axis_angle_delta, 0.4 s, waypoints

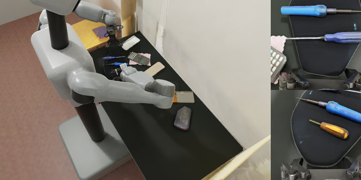R 298 98 27, 1 56 -83, 100 -5 -2, 85. L 384 321 38, -9 -34 -94, -89 46 -8, 89. Camera -59 -719 1286, 27 45 -85, 86 -52 0

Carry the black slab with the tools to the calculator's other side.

right position: 0.5 1.3 -0.2; rotation: 0.85 -0.50 0.15 2.2; gripper: 7.8
left position: -0.2 -1.1 -1.4; rotation: -0.63 0.05 -0.78 2.1; gripper: 7.8
